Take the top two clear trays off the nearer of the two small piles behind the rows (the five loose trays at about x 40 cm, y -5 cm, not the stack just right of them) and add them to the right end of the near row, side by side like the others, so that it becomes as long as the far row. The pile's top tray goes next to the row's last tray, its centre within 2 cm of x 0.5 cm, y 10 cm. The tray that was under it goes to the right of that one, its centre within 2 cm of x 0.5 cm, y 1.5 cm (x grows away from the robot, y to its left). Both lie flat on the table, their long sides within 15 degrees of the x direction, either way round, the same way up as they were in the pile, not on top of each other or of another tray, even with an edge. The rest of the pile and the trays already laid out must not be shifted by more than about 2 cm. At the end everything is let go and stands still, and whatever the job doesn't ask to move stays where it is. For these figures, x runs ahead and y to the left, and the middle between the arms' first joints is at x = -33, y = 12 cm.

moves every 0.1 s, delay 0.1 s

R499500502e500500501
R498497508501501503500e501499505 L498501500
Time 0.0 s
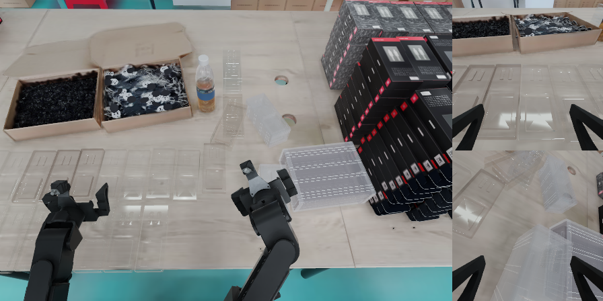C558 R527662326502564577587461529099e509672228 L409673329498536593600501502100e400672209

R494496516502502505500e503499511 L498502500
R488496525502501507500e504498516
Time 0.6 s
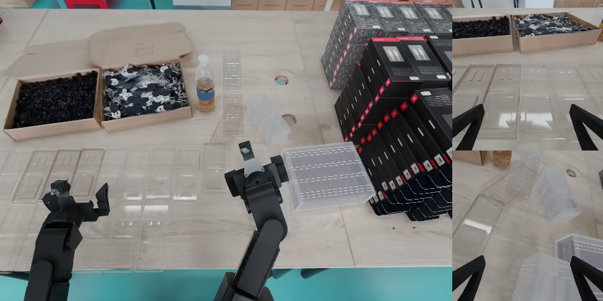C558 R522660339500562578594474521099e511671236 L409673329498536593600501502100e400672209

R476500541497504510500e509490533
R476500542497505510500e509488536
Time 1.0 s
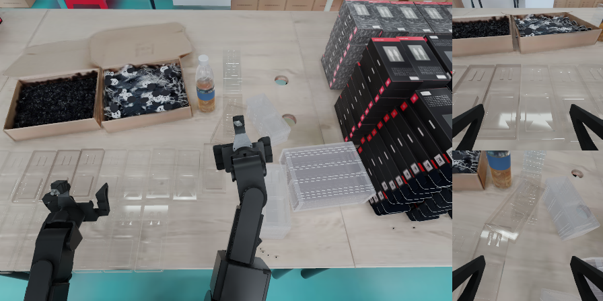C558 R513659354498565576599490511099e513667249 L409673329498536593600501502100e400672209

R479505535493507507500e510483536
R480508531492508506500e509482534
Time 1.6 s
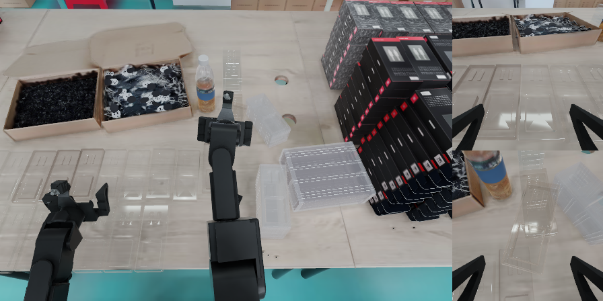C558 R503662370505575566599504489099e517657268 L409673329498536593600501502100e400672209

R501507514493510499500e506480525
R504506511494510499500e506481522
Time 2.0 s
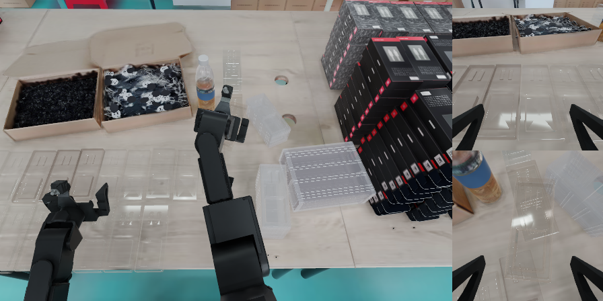C558 R503665374514580558596502473099e519650276 L409673329498536593600501502100e400672209

R507503505497506499500e504489511
R506501505499504499500e504492508
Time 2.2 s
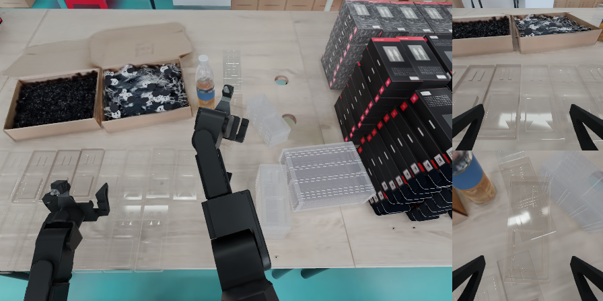C558 R504666374518582555595501468099e519648279 L409673329498536593600501502100e400672209

R505500504e503496504
R505499503
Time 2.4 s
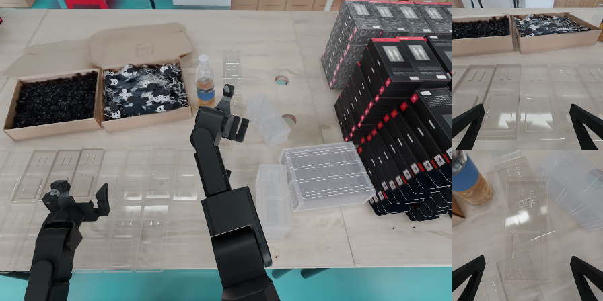C558 R504666374519582554594500466099e520647280 L409673329498536593600501502100e400672209

R505498503
R505498503
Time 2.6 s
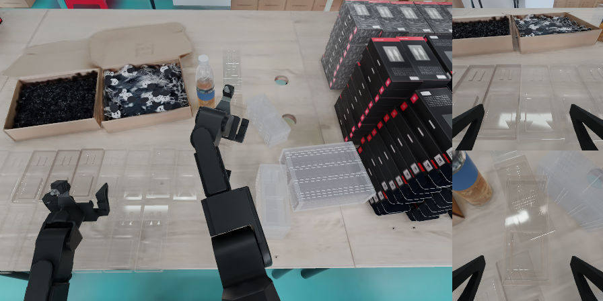C558 R504666374519582553594500466099e520647280 L409673329498536593600501502100e400672209

R504498503
R504498503
R502499502
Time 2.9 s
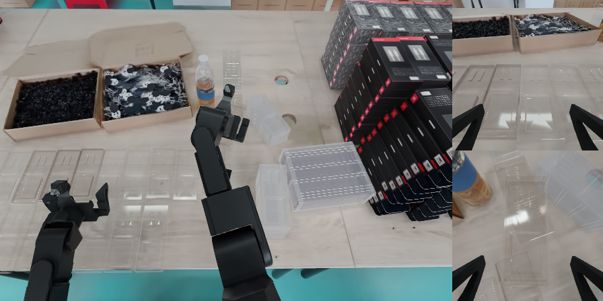C558 R505666375519582553594500466099e520647280 L409673329498536593600501502100e400672209

hold
hold
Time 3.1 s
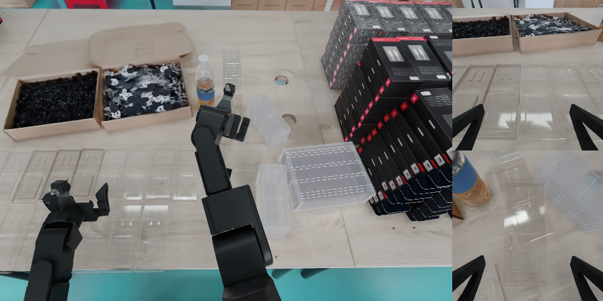C558 R505666375520582553594500466099e520646280 L409673329498536593600501502100e400672209

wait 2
R500506508
R500511515
R500517512
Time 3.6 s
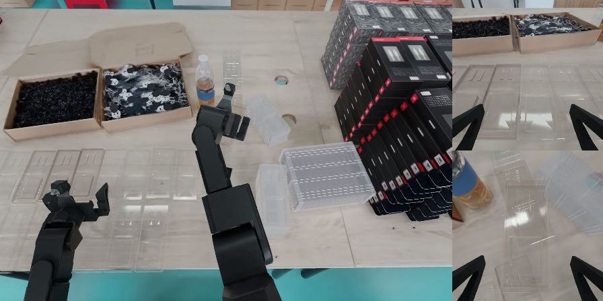C558 R506667377520581554594500466099e520645281 L409673329498536593600501502100e400672209

R498521506
R494521500e501498502
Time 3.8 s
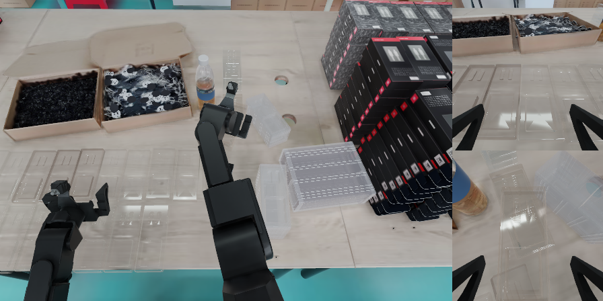C558 R507669380521581555594499465099e520644283 L409673329498536593600501502100e400672209

R493518498e502498502
R497508501500498497500
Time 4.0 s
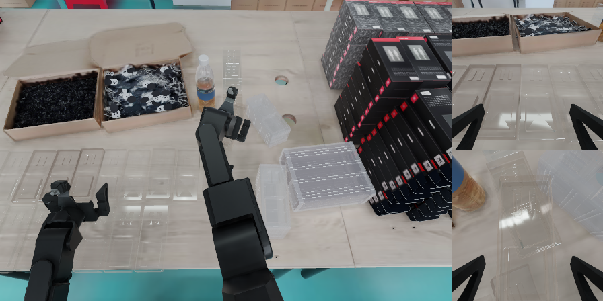C558 R505674380518583553594501465099e520644283 L409673329498536593600501502100e400672209

R502505500
R500502500
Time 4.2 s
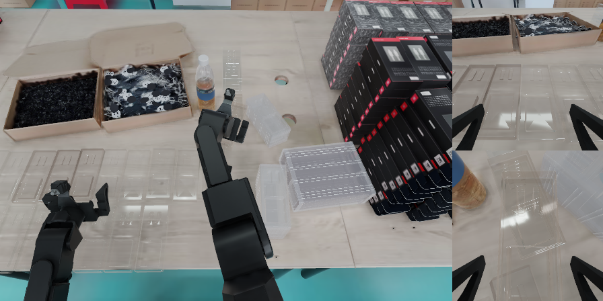C558 R505675380519582553594500466099e520643283 L409673329498536593600501502100e400672209

R498501500
R498501500
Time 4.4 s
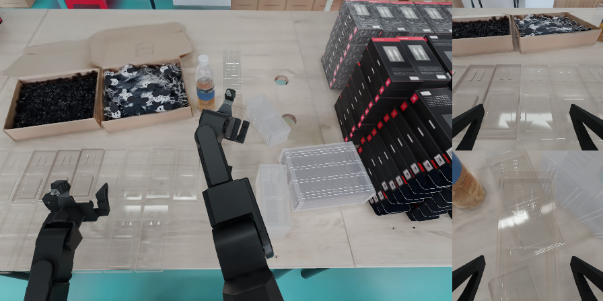C558 R506676380520582553594499466099e520643283 L409673329498536593600501502100e400672209

R498501500
R498500500
R497500500
R498500500
R498500500
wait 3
R499500500500500500460
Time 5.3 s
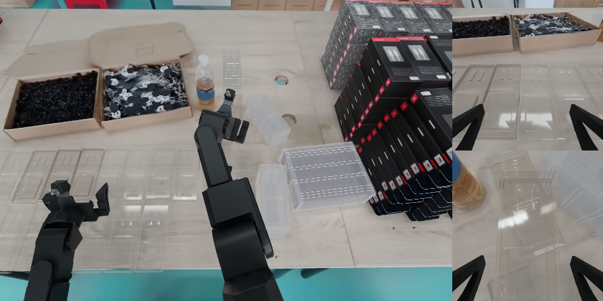C558 R506676380520582553594499466099e520643283 L409673329498536593600501502100e400672209

R499500500500500500460
R500500500500500500474
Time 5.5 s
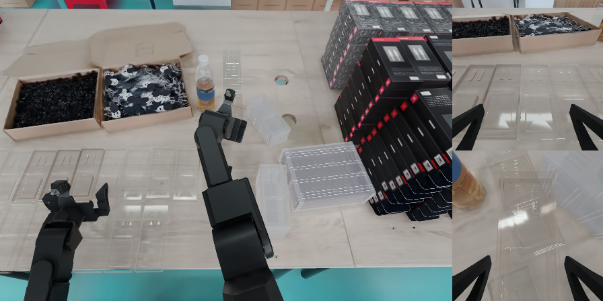C558 R506676380520582553594499466075e520643283 L409673329498536593600501502100e400672209

R500500500500500500494
R500500500500500500494
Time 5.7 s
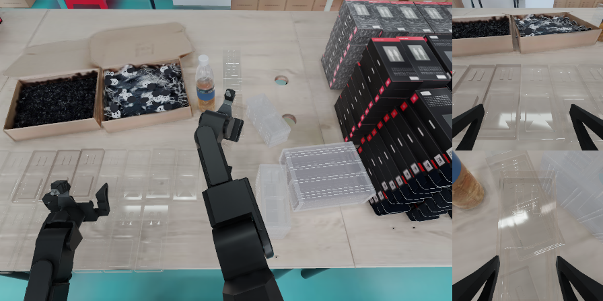C558 R506676380520582553594499466065e520643283 L409673329498536593600501502100e400672209

R500500500500500500494
R500493499500500500504
R500487499
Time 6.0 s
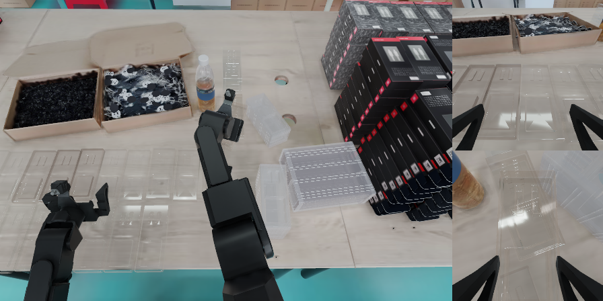C558 R506676380520582553594499466065e520643283 L409673329498536593600501502100e400672209

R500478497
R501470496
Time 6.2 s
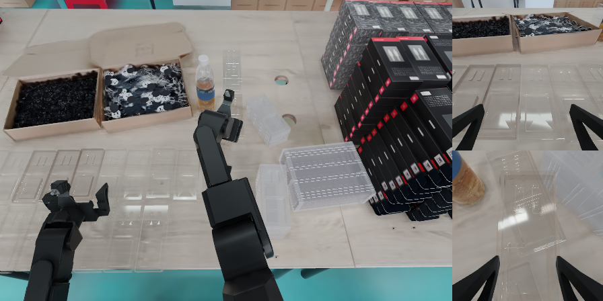C558 R505675379519584551594499466065e520643283 L409673329498536593600501502100e400672209

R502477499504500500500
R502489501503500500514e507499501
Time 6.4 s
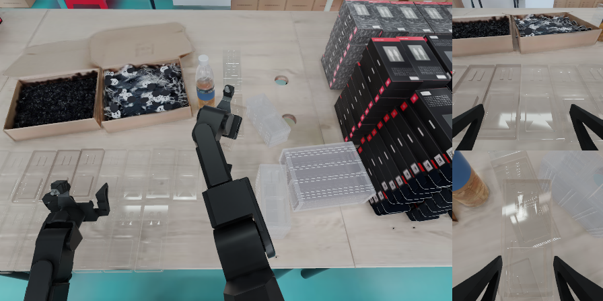C558 R505670378519583552594499467058e521643283 L409673329498536593600501502100e400672209

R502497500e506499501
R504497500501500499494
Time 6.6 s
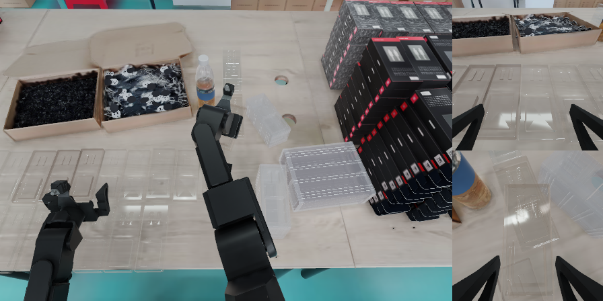C558 R504669378519583553594499466067e522643283 L409673329498536593600501502100e400672209

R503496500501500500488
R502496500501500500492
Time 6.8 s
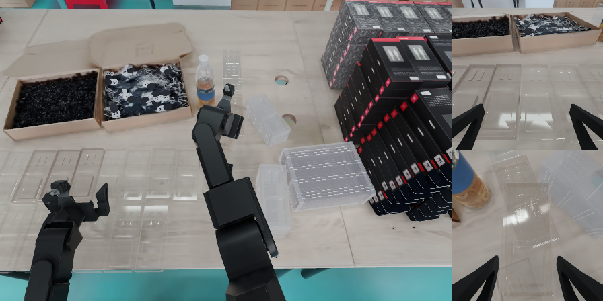C558 R505669378519583553594499467062e522643283 L409673329498536593600501502100e400672209

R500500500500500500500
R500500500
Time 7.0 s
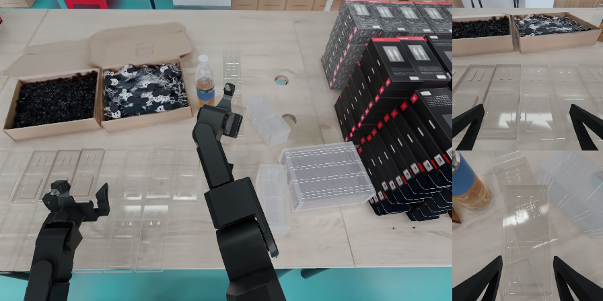C558 R505669378519583553594500466058e522643283 L409673329498536593600501502100e400672209

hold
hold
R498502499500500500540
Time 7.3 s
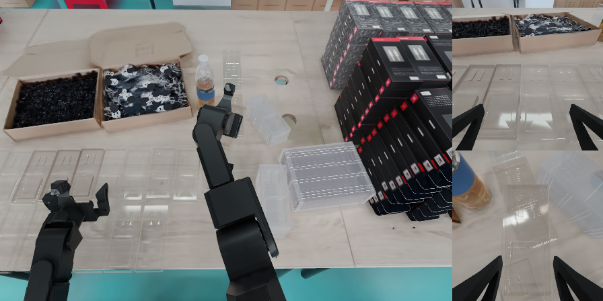C558 R505669378519583553594500466058e522643283 L409673329498536593600501502100e400672209

R496503498501501500540
R496507498501500500527
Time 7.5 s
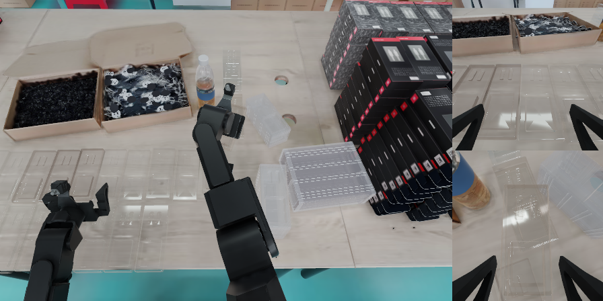C558 R505669378520583553594500466081e522643283 L409673329498536593600501502100e400672209

R497510498500500500508
R497516497
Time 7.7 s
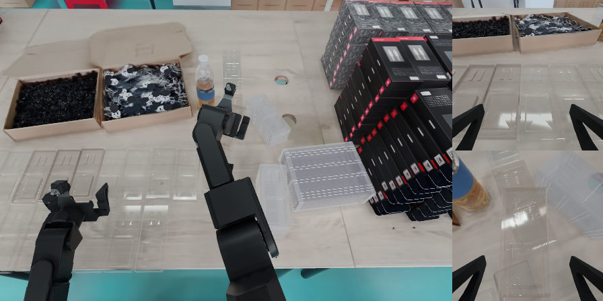C558 R506669379520581554594499466097e522643283 L409673329498536593600501502100e400672209

R496517497e502500500
R495520496e502500500
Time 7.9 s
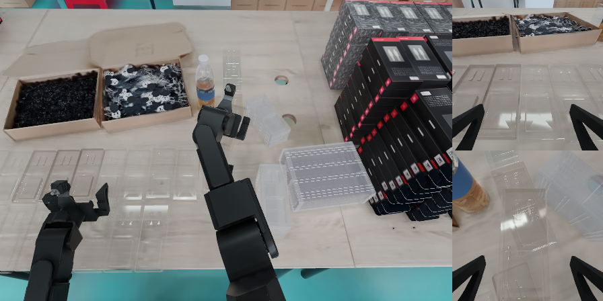C558 R505670379520581555594500465098e522643283 L409673329498536593600501502100e400672209

R498517497498499498500
R503515497
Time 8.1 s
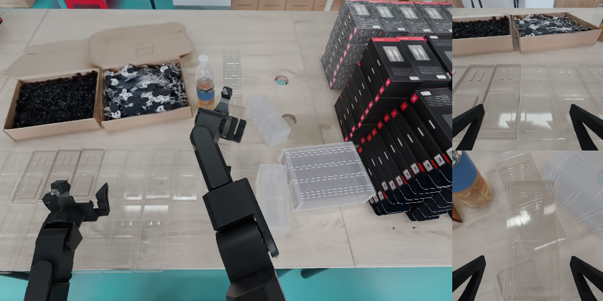C558 R503672379519581555594501466098e522643283 L409673329498536593600501502100e400672209

R502514496
R501513496
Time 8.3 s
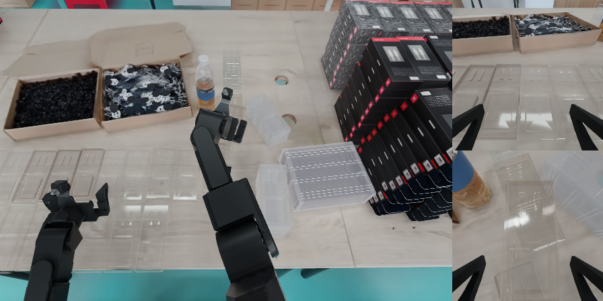C558 R504673379520581555594500466098e522643283 L409673329498536593600501502100e400672209

R500511496
R500510496
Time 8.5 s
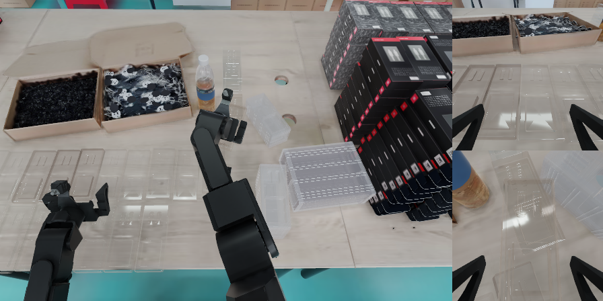C558 R504673379520581555594500466098e522643283 L409673329498536593600501502100e400672209

R500509496
R500509496
R500508497
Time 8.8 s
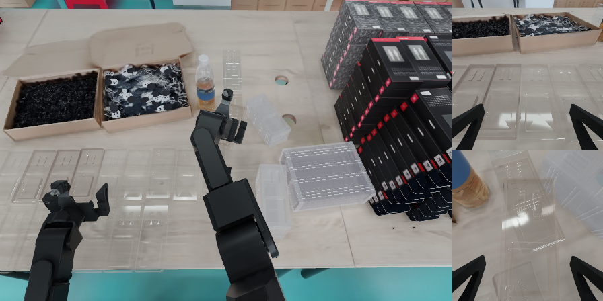C558 R504674378520581555594500466098e522643283 L409673329498536593600501502100e400672209

R500507497
R500504498
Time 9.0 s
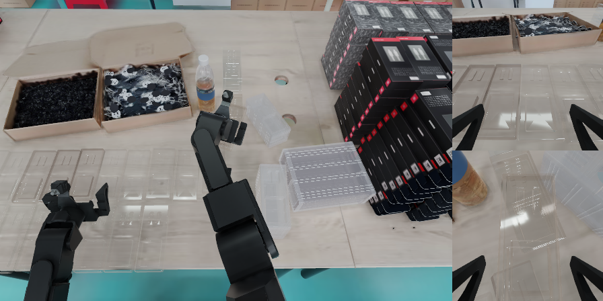C558 R504675378520582554594499466098e522643283 L409673329498536593600501502100e400672209

R499502499
hold
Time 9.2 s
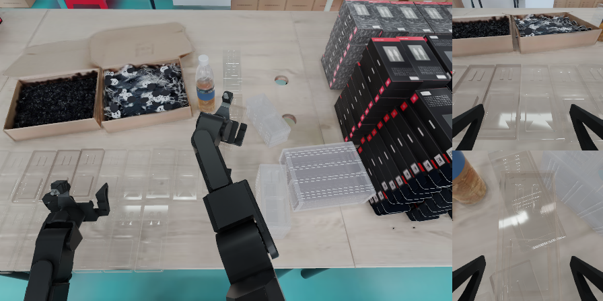C558 R504676378520582554594499466098e522644283 L409673329498536593600501502100e400672209

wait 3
R500501500500500500493
R500502501500500500493
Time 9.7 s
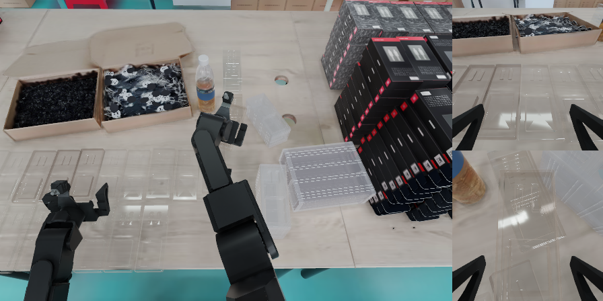C558 R504676378520582553594499466097e522644283 L409673329498536593600501502100e400672209

R500502500500500500463
R500501500500500500467
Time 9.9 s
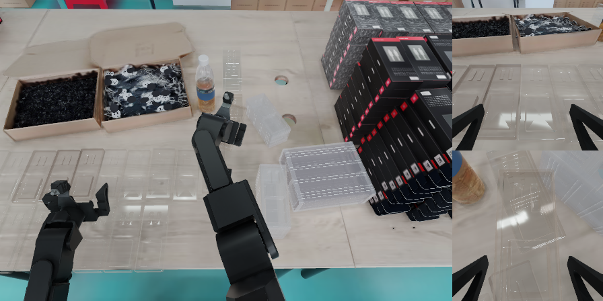C558 R505676378520582553594499466085e522644283 L409673329498536593600501502100e400672209

R499499500500499500481
R500499500500499500489
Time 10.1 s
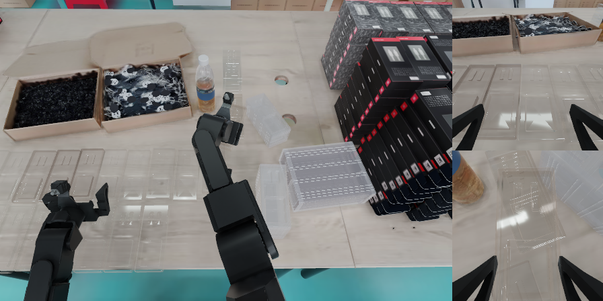C558 R505677378520582553594499466070e522644283 L409673329498536593600501502100e400672209

R500499501501500500489
R498499500501500500489
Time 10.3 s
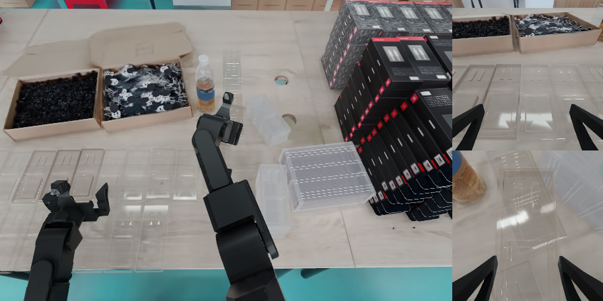C558 R504677378520582553594499466070e522644283 L409673329498536593600501502100e400672209

R499493499
R500487499
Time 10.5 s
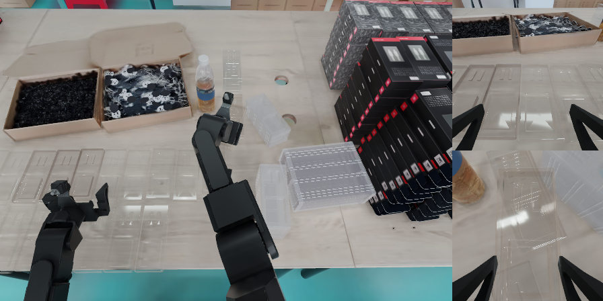C558 R504677378520582553594499466070e522644283 L409673329498536593600501502100e400672209

R499478498
R500471496e512496503
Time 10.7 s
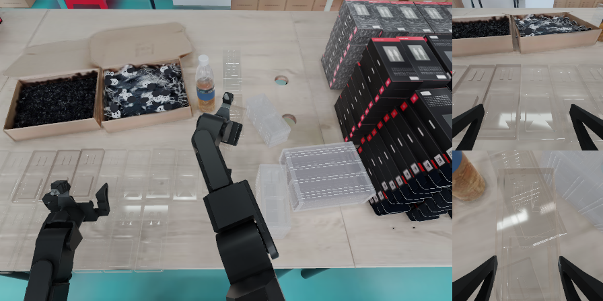C558 R504675377519584552594500466070e523644283 L409673329498536593600501502100e400672209

R501478499503499499490e511496503
R501487503503498498490
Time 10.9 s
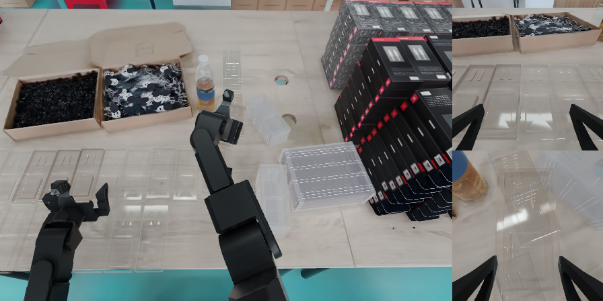C558 R504672375520583552594500465070e524643283 L409673329498536593600501502100e400672209

R500492503
R499493502
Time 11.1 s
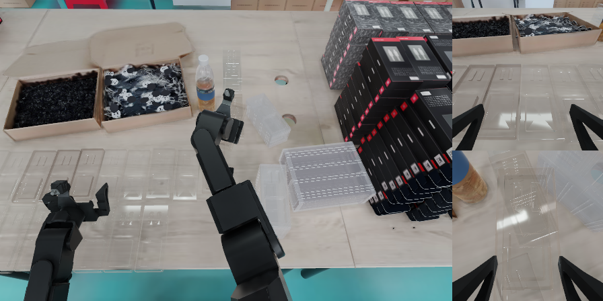C558 R504671375520583552594499466070e525643283 L409673329498536593600501502100e400672209

R499493503
R499492503
R499495502
R500495502
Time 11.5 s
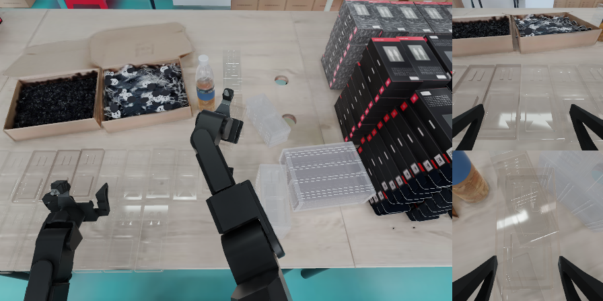C558 R504671375520583553594499466070e525643283 L409673329498536593600501502100e400672209

R501497501
R501497502
